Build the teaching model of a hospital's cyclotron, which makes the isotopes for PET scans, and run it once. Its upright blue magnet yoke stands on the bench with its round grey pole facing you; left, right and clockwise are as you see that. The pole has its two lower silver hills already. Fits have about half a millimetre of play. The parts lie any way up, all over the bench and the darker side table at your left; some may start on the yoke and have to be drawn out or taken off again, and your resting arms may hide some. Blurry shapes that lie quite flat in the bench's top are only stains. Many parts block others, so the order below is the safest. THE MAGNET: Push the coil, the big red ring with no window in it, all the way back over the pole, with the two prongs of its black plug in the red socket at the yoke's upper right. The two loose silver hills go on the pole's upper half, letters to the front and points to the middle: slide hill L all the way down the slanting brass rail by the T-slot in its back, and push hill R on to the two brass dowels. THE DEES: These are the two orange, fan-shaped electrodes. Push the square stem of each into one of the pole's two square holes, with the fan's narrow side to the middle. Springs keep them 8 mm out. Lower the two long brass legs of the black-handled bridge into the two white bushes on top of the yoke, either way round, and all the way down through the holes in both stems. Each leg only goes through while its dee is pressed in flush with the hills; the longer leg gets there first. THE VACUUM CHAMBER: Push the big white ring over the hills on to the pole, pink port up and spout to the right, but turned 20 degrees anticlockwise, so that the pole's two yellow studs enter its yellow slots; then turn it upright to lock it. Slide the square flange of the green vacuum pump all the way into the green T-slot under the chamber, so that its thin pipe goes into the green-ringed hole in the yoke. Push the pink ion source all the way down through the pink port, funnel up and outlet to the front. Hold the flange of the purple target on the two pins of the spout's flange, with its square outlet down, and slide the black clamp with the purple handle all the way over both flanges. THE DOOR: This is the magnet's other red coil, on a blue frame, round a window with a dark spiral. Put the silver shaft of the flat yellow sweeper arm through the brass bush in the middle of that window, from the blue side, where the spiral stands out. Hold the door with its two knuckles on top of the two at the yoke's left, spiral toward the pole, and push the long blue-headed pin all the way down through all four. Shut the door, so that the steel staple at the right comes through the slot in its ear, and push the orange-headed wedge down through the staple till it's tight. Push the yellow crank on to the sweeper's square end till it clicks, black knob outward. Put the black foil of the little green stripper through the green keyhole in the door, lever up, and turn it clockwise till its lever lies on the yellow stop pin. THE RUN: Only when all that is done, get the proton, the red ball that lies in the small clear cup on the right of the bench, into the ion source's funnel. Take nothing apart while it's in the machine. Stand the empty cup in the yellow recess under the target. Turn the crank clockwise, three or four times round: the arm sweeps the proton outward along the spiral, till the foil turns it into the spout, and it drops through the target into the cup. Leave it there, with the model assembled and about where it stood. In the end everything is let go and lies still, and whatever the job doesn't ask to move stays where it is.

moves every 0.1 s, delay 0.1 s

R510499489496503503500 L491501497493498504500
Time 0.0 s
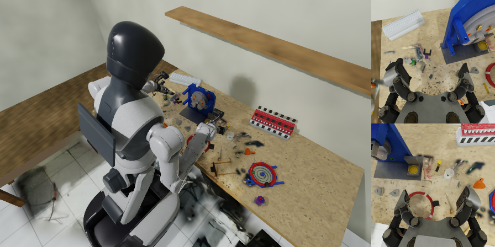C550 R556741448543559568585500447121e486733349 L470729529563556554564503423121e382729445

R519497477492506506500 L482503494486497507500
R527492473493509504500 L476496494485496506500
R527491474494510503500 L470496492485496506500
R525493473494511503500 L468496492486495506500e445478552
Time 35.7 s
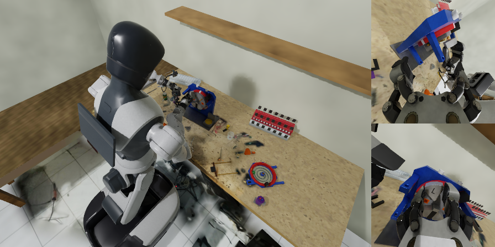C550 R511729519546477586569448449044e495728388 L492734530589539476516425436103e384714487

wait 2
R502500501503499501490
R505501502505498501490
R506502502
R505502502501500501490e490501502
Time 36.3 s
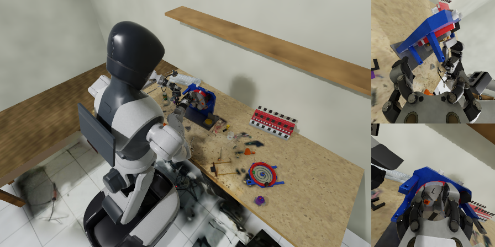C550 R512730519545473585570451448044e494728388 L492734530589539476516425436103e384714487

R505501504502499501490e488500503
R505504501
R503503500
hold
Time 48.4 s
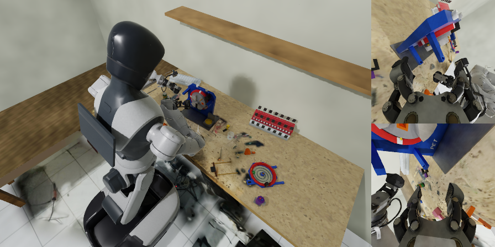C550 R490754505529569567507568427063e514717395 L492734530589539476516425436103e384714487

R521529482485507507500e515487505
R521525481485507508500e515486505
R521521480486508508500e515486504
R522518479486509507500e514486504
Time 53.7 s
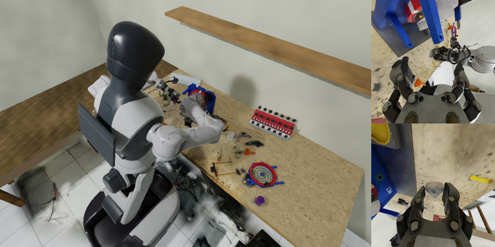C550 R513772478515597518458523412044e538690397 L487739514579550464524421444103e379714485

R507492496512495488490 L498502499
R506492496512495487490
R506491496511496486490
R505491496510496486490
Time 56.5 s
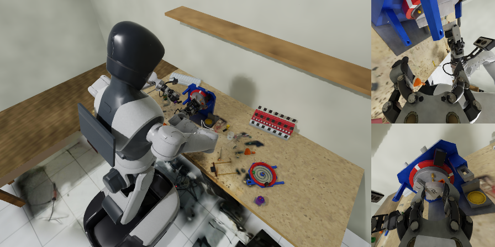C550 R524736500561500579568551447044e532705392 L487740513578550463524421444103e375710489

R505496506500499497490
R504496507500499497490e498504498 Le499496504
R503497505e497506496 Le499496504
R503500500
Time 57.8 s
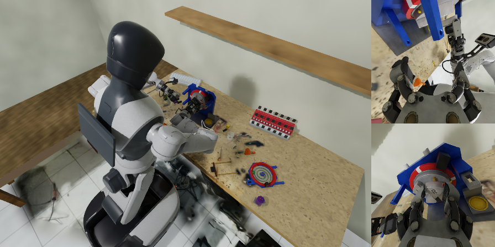C550 R526735503560498580571548448044e531705392 L487740513578550463524421444103e374709490

R506499505
R505498505501499500490
R502498504
R501499501e498503498
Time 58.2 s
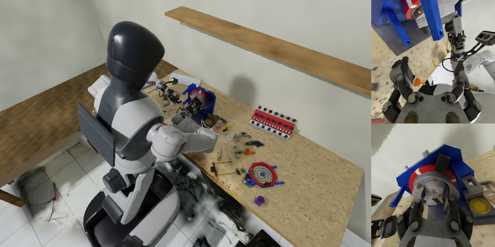C550 R527734504559497580571549449044e531705392 L487740513578550463524421444103e374709490

Re498504498
R501503499
hold
hold
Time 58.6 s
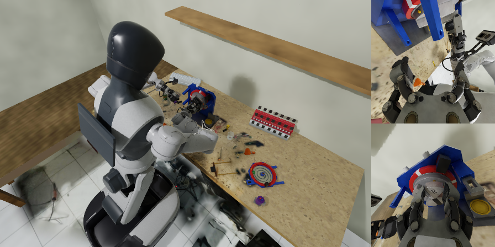C550 R528734504559497581571549450044e531705391 L487740513578550463524421444103e374709490

hold
R500501501
R500501501501500501490
R500500501
R501499501
R501499502
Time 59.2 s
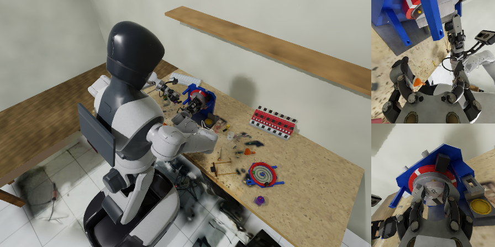C550 R528734505559497581571549450044e531706391 L487740513578550463524421444103e374709490

R501499502
R501499502
R501499502
R502498502e498504498
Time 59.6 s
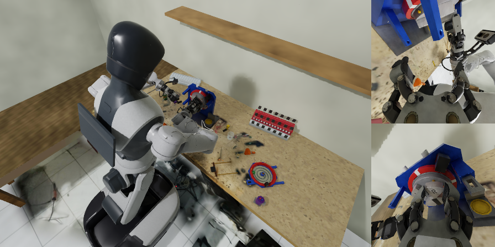C550 R528735505559497581571549450044e531706392 L487740513578550463524421444103e374709490

R502498503e498504498
R502500501
hold
hold
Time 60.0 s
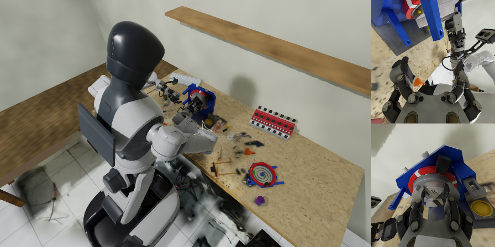C550 R529734506559497581571550450044e530706391 L487740513578550463524421444103e374709490

hold
R502500502
R504500505
R503500505
R503500504
R503500504
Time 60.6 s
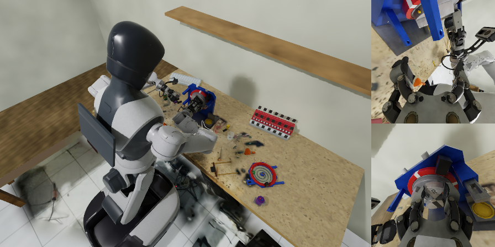C550 R530734507559497581571550450044e530706392 L487740513578550463524421444103e374709490

R503500503
R501500502
hold
hold
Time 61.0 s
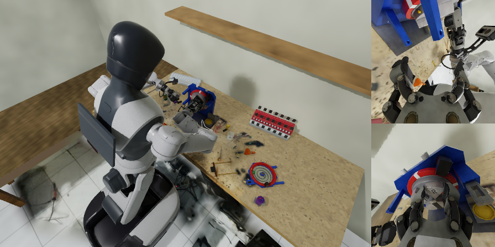C550 R530734508559497581571550450044e530706392 L487740513578550463524421444103e374709490

R501500501500500500514
R501500501500500500511
R501500501500500500509
hold
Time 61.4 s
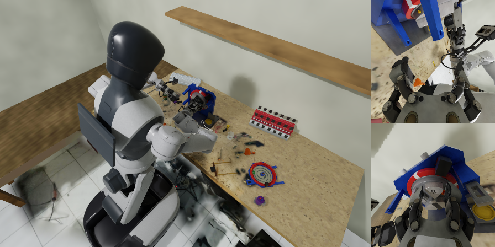C550 R530734508559497580571549450053e530706392 L487740513578550463524421444103e374709490

hold
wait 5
R491500488 L492504494499496505482
R483500477 L483508487498491511482
R480504473498497502500 L477512480498491511474
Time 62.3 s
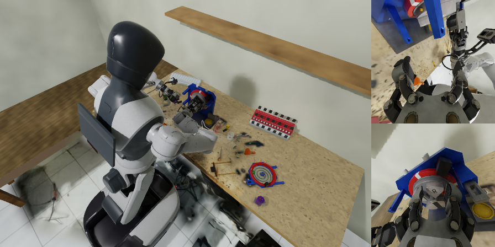C550 R528733505559496580571550450054e531706391 L485740511577554467531422446091e371709489

R482504475496494503500 L475512478499493509483
R486501478494490505512 L474513478499493509483
R489499481492487507512 L475513478499493508491
R494495483491486506513 L475514477498494508488
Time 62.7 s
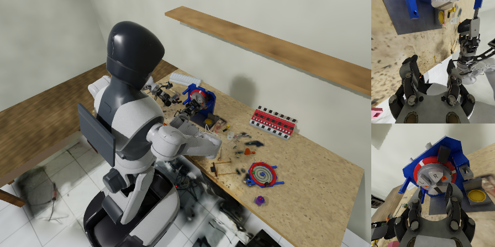C550 R520735496550506587573551455061e537704383 L476745503573563475548426453066e360707484

R494494483491486506508 L475514477498494508492
R495493483491486506510 L476514478499494507488e479498480
R495493484491486507507 L476515478498494507491e480498479
R497493484492487507516 L477516478498493507480
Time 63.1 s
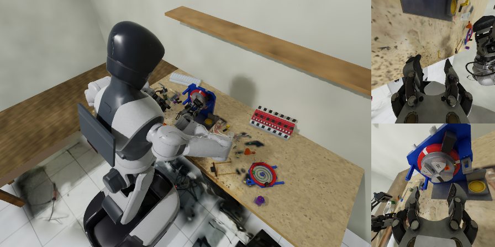C550 R516734490528523593577553464075e546692373 L466750495568571480560431459051e351705477

R497492485492487506513 L477516478499493508484
R497493485491486506514 L477517477498494508490
R497492486492486506508 L478517477498494507500
R498493487492487506509 L479519478498493508500
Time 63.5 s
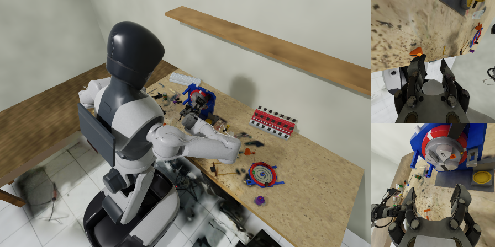C550 R513732484504537593577558474093e552681364 L457756486562577485570437467033e344703470

R498493487491487506506 L481521477498493508500
R499493489492488506500 L485522479498494508500
R501493491494490505500 L489520481498494507500
R503496494495492503500 L493515486499495505500e500508484
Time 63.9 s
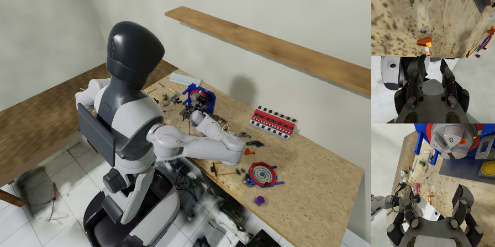C550 R510730479481548586576563482100e553673358 L451764478554583490580445476033e341703464

R503497496496494503500 L497514489499497504500
R502498496497495503500 L501513493498497503500
R501499497497496502500 L502511496499497502500
R502499498497497501500 L501509498500498502500
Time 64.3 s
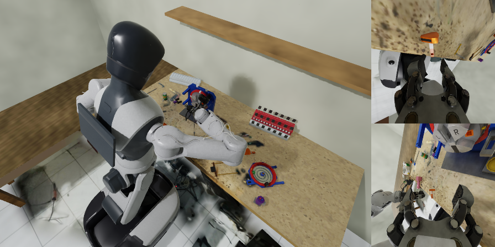C550 R510729477471552580574565485100e554670357 L450770475550586491584449481033e342706461

R501498499498497501500 L501508497500498502500
R500498499499497501500 L501507498500498502500
R500498499499497501500 L501507497
R499498497495492504500 L501504499
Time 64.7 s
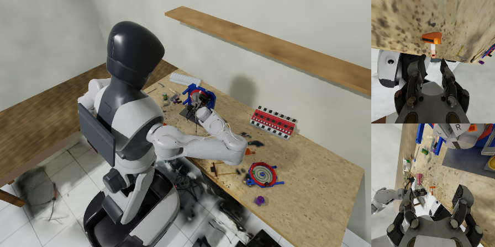C550 R510729476466554577574566487100e554669357 L450773473548587492586451483033e344708459

R498497496492487507500
R503496501496493503500
R504498503
hold
